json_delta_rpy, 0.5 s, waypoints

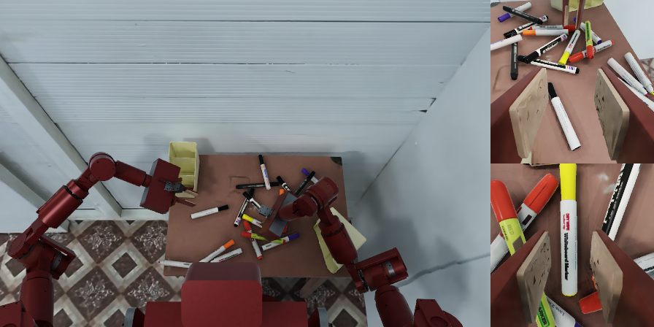R 391 -107 67, 16 30 -94, 88 -47 -1, 23. L 429 123 162, -15 -82 -55, -98 18 1, 28. Camera -1 -21 1282, 44 -1 -90, 0 -100 1

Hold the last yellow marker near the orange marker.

{"right": {"position": {"x": 8.9, "y": 16.2, "z": -48.3}, "rotation": {"roll": -0.2, "pitch": 0.0, "yaw": 0.4}, "grip": 0.33}, "left": {"grip": 0.39}}
